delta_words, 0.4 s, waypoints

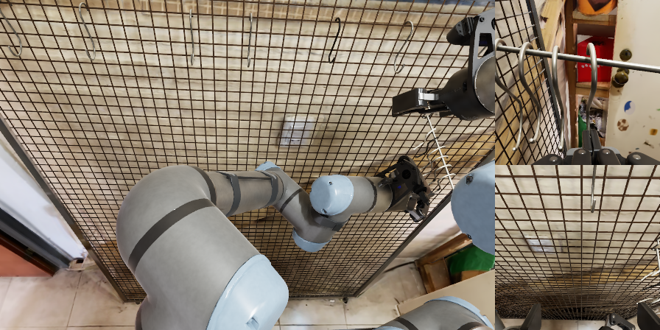R 329 400 398, -5 85 53, 100 2 6, 87. L 465 636 362, 91 36 22, 23 1 -97, 4. Camera 1943, 5 83 56, 100 -6 0

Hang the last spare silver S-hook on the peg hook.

L right 4 down 5 tipaway 0 open 11
